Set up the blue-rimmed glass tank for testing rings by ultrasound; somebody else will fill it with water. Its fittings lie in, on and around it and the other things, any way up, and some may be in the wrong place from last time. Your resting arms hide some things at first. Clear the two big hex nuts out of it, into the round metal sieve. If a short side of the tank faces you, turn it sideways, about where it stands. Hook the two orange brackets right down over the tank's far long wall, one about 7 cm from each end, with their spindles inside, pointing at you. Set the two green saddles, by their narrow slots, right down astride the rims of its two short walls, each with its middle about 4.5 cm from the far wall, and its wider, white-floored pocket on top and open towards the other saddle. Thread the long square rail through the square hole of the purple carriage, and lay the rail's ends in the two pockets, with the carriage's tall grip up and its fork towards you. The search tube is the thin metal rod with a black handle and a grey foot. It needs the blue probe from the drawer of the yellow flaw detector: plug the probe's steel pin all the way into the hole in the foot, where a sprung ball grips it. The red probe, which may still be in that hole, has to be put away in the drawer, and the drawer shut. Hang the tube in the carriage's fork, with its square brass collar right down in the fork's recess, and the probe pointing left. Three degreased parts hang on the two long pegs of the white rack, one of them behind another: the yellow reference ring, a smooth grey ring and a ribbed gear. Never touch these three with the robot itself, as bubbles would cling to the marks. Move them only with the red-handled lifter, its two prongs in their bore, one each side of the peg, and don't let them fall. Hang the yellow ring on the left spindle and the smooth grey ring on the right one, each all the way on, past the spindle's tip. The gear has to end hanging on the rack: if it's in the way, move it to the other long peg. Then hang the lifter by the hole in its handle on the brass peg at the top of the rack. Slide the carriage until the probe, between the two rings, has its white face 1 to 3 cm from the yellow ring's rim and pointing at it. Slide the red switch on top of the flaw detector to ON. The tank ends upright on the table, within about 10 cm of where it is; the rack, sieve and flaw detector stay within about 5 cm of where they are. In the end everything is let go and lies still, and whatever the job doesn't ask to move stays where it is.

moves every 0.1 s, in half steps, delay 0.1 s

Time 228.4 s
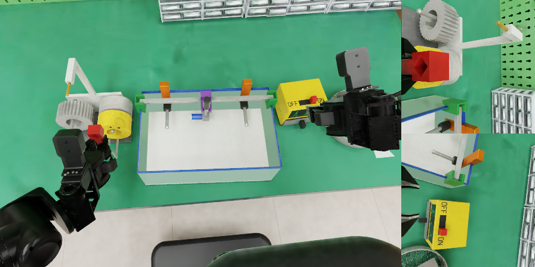C565 R570658340486582556597499525032e637605253 L436673328496551586600499505018e390601223

R496490496
R500494500
hold
hold
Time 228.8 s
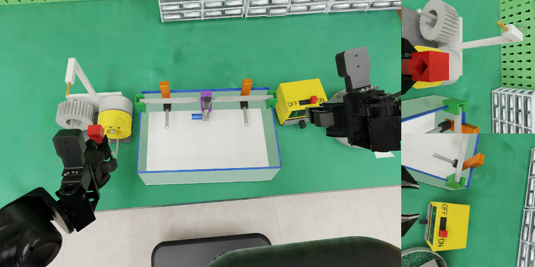C565 R570657339486582556597499526032e637604253 L436673328496551586600499505018e390601224

hold
L498500516500502498490
L497498532
L493494550
L496492558
L496492560
